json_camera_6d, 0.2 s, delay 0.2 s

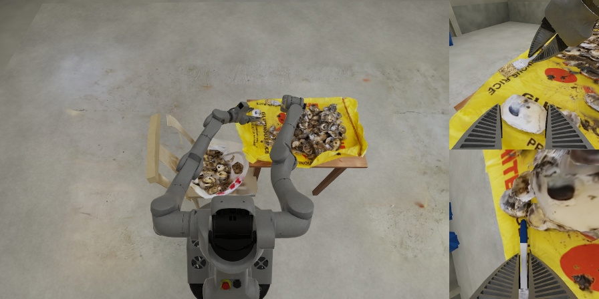R 375 -288 1557, 7 -17 98, -17 97 18, 12. L 192 -219 1512, 71 -16 69, 54 75 -38, 72. Camera 1285, -1 -46 -89
{"right": {"position": [0.375, -0.288, 1.557], "rotation": [0.983, 0.180, -0.041, -0.169, 0.969, 0.182], "gripper": 0.012}, "left": {"position": [0.192, -0.219, 1.512], "rotation": [0.457, -0.636, -0.622, 0.538, 0.755, -0.376], "gripper": 0.072}}

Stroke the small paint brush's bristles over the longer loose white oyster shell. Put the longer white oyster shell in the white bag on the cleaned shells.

{"right": {"position": [0.376, -0.287, 1.557], "rotation": [0.984, 0.171, -0.041, -0.161, 0.970, 0.183], "gripper": 0.000}, "left": {"position": [0.192, -0.221, 1.512], "rotation": [0.462, -0.633, -0.621, 0.536, 0.757, -0.373], "gripper": 0.000}}
